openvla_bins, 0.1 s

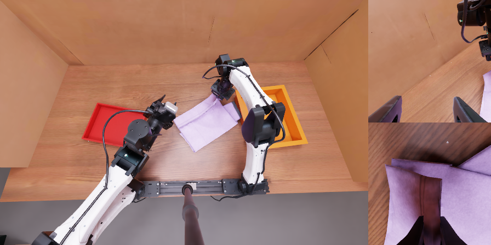R 185 -134 780, -1 30 95, 77 62 -19, 11. L -59 -77 545, 40 -81 44, 81 54 25, 45. Camera 796, 0 -33 -94

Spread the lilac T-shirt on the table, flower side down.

128 122 114 136 125 117 0 128 128 128 128 128 128 125
